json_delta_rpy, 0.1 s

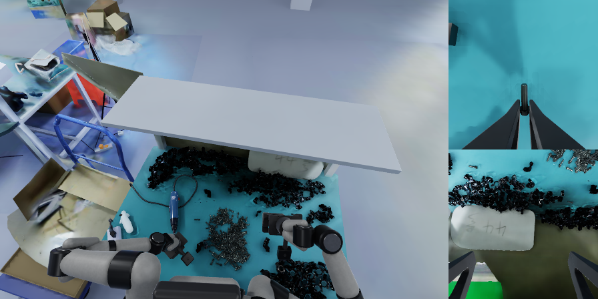R 278 -250 364, 59 0 -81, 0 100 0, 89. L 242 170 35, 0 -1 -100, -76 65 0, 9. Camera -65 -52 1155, 65 2 -76, 4 -100 1

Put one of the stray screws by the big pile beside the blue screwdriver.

{"left": {"position": {"x": 0.0, "y": -0.5, "z": -3.9}, "rotation": {"roll": -0.1, "pitch": 0.1, "yaw": -0.1}, "grip": 0.00}}
